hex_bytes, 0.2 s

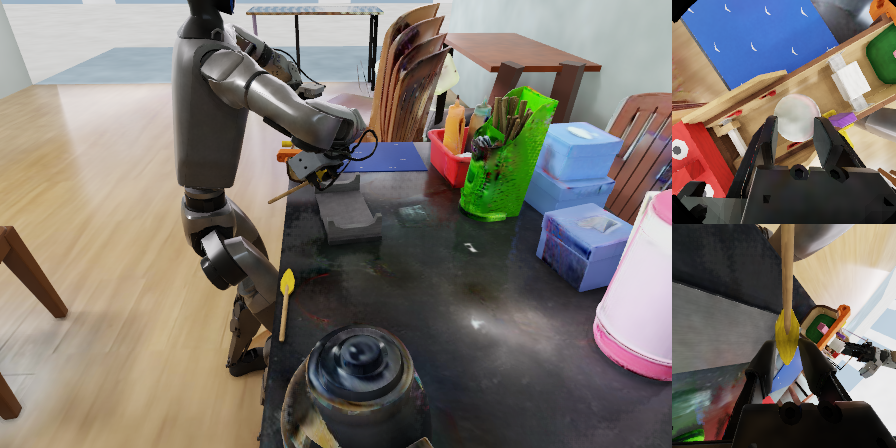R -33 421 877, -25 80 54, -55 -58 60, 25. L -79 428 1236, 39 88 -26, -53 -1 -84, 34. Camera 519, 0 54 84, 100 0 0

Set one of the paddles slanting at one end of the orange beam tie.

7928267E86FD73694FFFF800800800800800800FFF
